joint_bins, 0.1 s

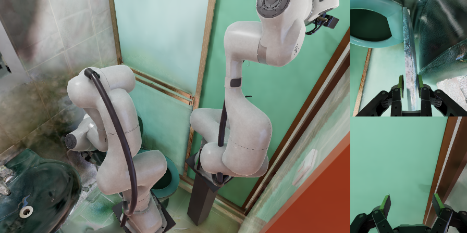R joints -40 -81 -3 -104 -42 88 15, -143 -377 832, 7 -94 -34, -100 -7 0, 87. L joints -13 21 15 -146 -99 138 -16, 428 140 1, 25 -59 -77, 94 33 5, 31. Camera -431 428 1137, 51 -46 -73, -63 -78 5

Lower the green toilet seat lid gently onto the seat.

128 128 128 128 128 128 128 255 126 126 127 120 107 127 150 89
